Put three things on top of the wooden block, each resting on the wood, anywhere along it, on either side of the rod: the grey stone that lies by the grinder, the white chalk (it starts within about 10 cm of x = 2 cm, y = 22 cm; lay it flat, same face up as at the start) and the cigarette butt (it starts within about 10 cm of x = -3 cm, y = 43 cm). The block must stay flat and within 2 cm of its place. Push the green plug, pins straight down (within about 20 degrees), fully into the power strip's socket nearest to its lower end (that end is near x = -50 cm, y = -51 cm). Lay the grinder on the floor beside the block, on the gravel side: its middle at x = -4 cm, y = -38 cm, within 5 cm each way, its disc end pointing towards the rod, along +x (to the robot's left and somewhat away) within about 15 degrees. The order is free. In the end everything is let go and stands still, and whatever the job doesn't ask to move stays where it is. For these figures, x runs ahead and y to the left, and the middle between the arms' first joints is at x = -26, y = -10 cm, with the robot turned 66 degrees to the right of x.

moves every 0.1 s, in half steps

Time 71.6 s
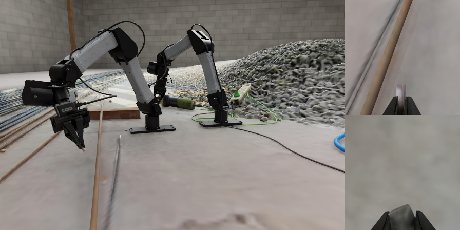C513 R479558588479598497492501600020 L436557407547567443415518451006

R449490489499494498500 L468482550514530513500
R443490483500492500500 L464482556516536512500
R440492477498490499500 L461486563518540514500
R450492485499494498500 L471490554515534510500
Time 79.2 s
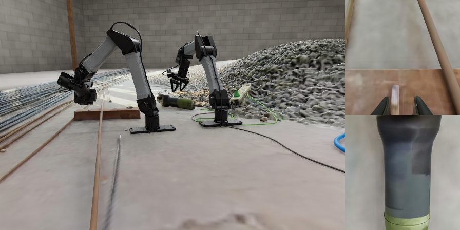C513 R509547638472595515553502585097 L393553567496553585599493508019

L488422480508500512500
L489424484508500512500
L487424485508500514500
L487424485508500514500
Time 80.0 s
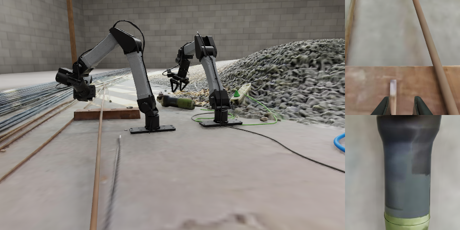C513 R509547638472595515553502585097 L393548564497554584599492508019

L484438494508498514500
L484438494508498514500
L482438495511498516500
L484446496508500514500
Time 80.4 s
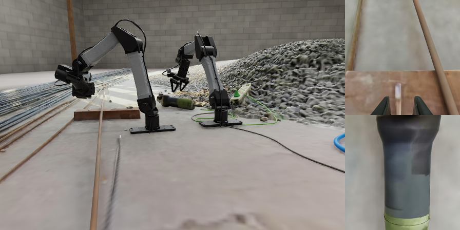C513 R509547639472595515553502585097 L392543564495552585600496509019

L491466498507500509500
L498490501
hold
L502506499
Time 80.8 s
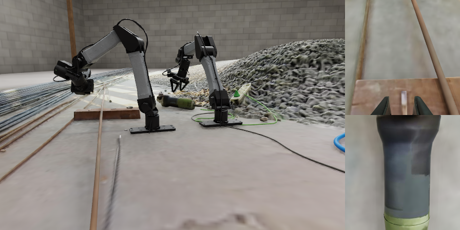C513 R509547639472595515553502585097 L391540564493550586600499508019

L501506498
L501506498
L502506499
L502506499
L502506499
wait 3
R497524505
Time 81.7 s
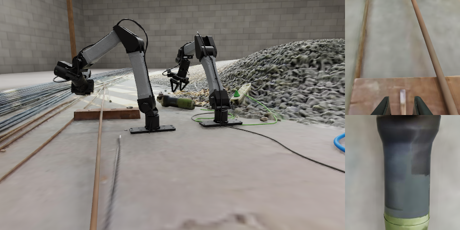C513 R509547639472595515553502585097 L391540564494550586600498508019

R494548508500502500500
R491572511
R488592510
R483596513
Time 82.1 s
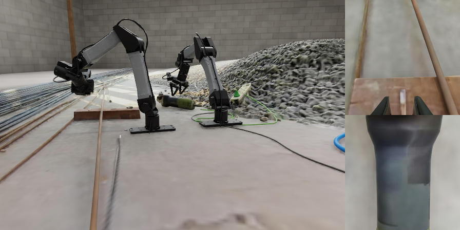C513 R509554640472595516553502585097 L391540564494550586600498508019

R479594514
R477586513
R479578512
R488556508
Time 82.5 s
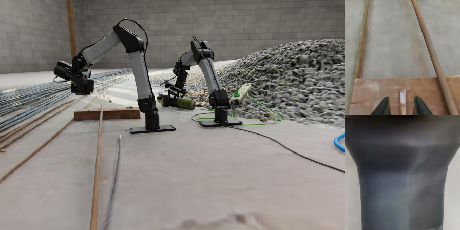C513 R505565643471595516553502585097 L391540564494550586600498508019

R494540502
R501526498499504498460
R502524493497504497460
R502524491497502497460
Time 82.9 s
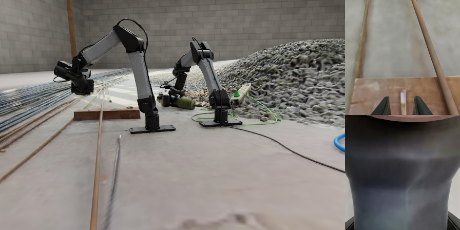C513 R504567643471594516553502585058 L391540564494550586600499508019

R504520493497502497460
R505520495497502497460
R505520495497502497460
R505520495497502497460
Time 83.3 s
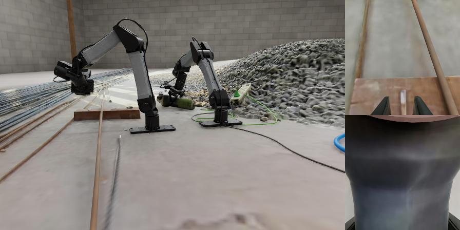C513 R504567643471594516553502585057 L391540564494550586600499508019

R505508495
R505496495
R505470495
R505444495
R503428497
R503412497
R503412497
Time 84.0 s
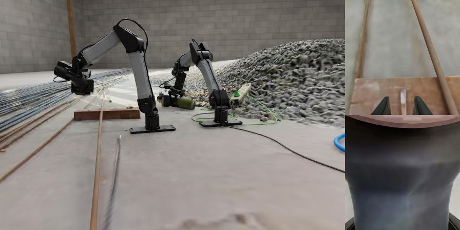C513 R505566643474596513554503584057 L391540564494550586600499508019

R501414498505500503490
R497416503510500506490
R490414509513500509490
R489414513513500511490
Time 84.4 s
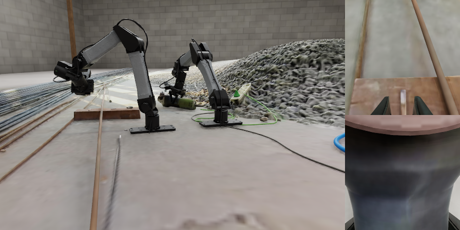C513 R506566641477597510554504584057 L391540564494550586600499508019

R489414513513500511490
R488416516515500510490
R484420523520498513490
R480424531523498514490
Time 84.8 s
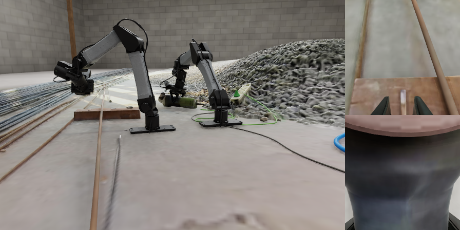C513 R507565638479598505555507583057 L391540564494550586600499508019

R480428533525498514490
R480432531523498514490
R484442523520498511490
R486458518515498510490
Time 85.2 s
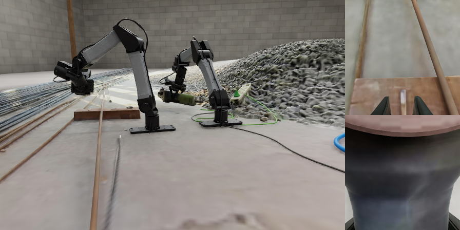C513 R506558641476596512554503584057 L391540564494550586600499508019

R487478514508498508490
R492500508
R495512505
R499516502
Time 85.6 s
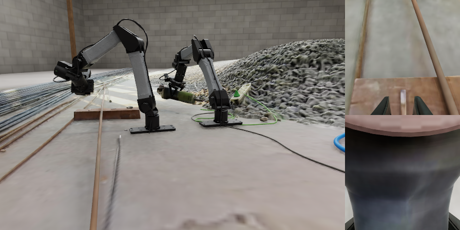C513 R505554642473595515554502584057 L391540564494550586600499508019

R499516502
R499516502
R499516502
R498516501
R500516500
R500516500
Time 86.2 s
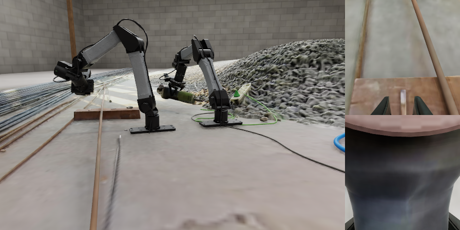C513 R505554643472595516554501584057 L391540564494550586600499508019

R501516498
R499516498
R485518477498494499490
R470518459498490499490
R458518439497486497490
R449506423495482497490
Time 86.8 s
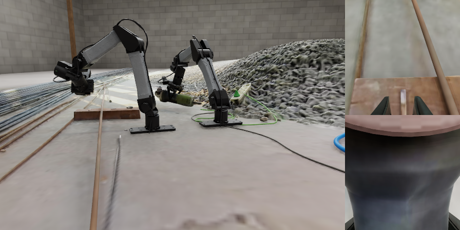C513 R501560638473595512550503586057 L391540564493550586600499508019

R449484421500480500490
R453466428505482503490
R459450437509484504490
R462444438510486506490
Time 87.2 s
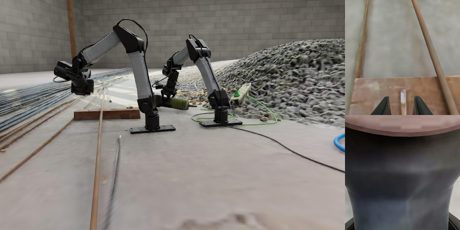C513 R491563627473596506540505591057 L391540564494550586600498508019

R464448437510486506490
R465456435507486504490
R464466429504486501490
R462472425502484501490
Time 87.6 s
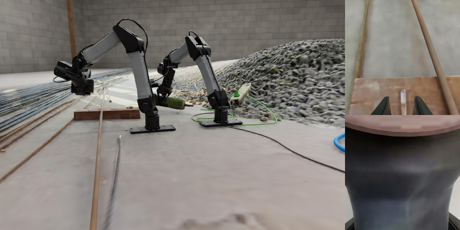C513 R485561620471595507533503594057 L391540564494550586600498508019

R462474425502486501490
R465472429504486501490
R467472433504488501490
R467474434505490503490
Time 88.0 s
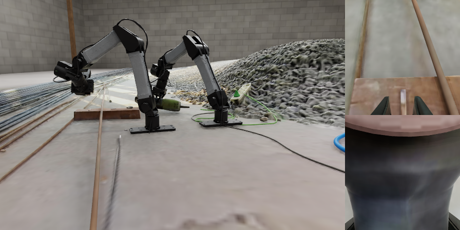C513 R476562608470596502521504598057 L391540564494550586600498508019

R470484438505494503490
R473496441504496501490
R486506458
R497512476
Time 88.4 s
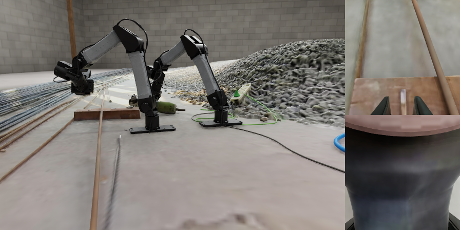C513 R470565599470595501514504599057 L391540564494550586600498508019

R509516493506506500490
R512522497504508501490
R513524496502506499490
R515526496501506498490
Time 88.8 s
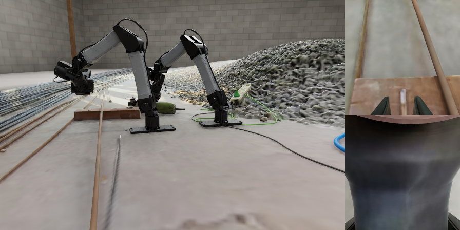C513 R469567599468595503515502599057 L391540564494550586600498508019

R515526496501506498490
R515526496499506496490
R515524496499506496540
R515526496499506496540
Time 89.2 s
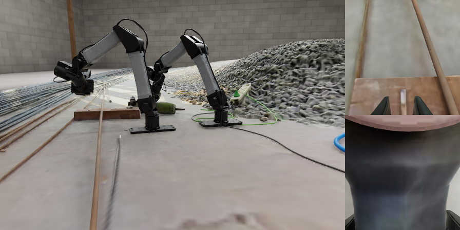C513 R466564600462592506514500599079 L391540564494550586600498508019

R519528493498506494534
R547564476487508475500
R561596466480508464500
R563598466479506462500
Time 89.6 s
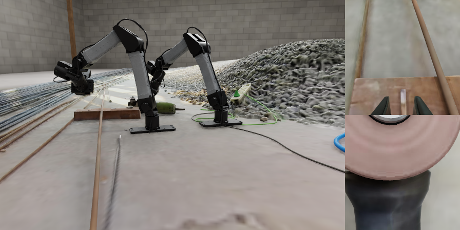C513 R463558602455589511515496599097 L391540564494550586600498508019

R555588468480504466500
R543558475485502475500
R527524484492502486500
R521478492498500494500
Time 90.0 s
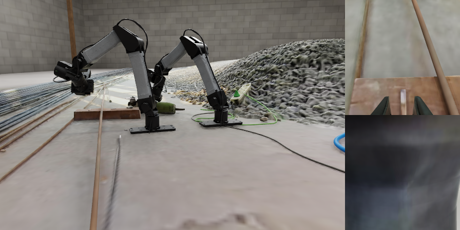C513 R470570598468595504517502599097 L391540564494550586600498508019

R522448496
R530404496
R535362499504500505500
R530342504507498510500
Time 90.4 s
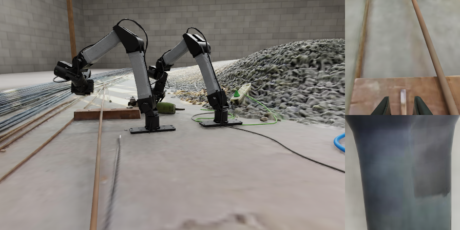C513 R476561597472596502519504598097 L391540564494550586600498508019

R528348503509496510500
R519400495504494507500
R512446490501494504500
R506472490499494502500
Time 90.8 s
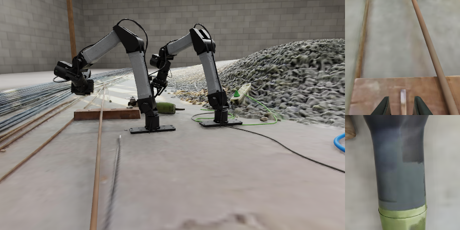C513 R479549597471596504520502598097 L391540564494550586600498508019

R499474496502494506500
R496472499504494507500
R492470502505494509500
R492470502505496509500
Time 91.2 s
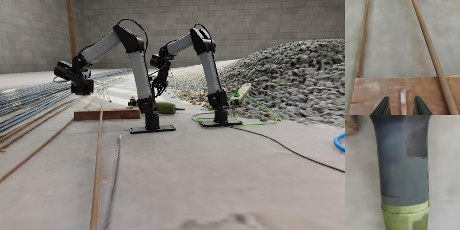C513 R479549596472596503518503598097 L391540564494550586600498508019

R492472502504498507500
R492476502504498507500
R494488502
hold
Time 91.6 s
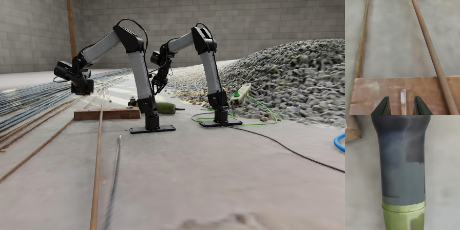C513 R479545597468595504517501599097 L391540564494550586600498508019

hold
R501504502
R501504502
R501504502
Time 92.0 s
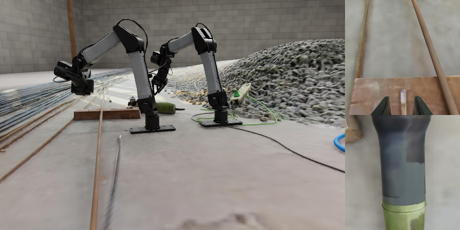C513 R479545597468595504517501599097 L391540564494550586600498508019

R498504501
R498504501
hold
hold
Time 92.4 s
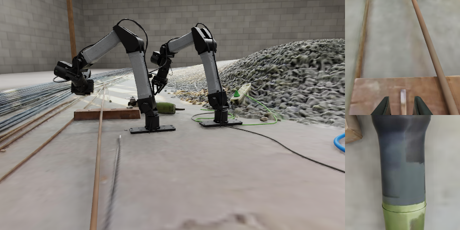C513 R479545597468595504517501599097 L391540564494550586600498508019

hold
hold
hold
R500504500
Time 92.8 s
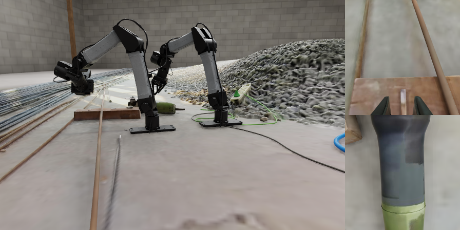C513 R478545597468595504517501599097 L391540564494550586600498508019

hold
R502504499
R500504500
R502504499
R502504499
R502504499
done
